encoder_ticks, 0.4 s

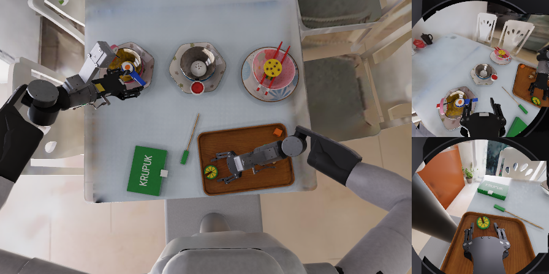R joints 41 54 -86 -96 31 -12 43, 244 -18 32, -20 85 -50, 97 23 1, 61. L joints -97 70 112 -96 -68 23 -32, 501 218 202, 40 -58 -71, -82 -57 0, 56. Camera 201 25 1012, 15 -1 -99, -6 -100 0
2509,2667,1073,957,2399,1909,2540,61,948,2840,3323,960,1270,2305,1681,56

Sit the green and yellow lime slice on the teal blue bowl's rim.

2499,2631,1066,970,2384,1923,2516,61,948,2840,3323,960,1270,2306,1681,56
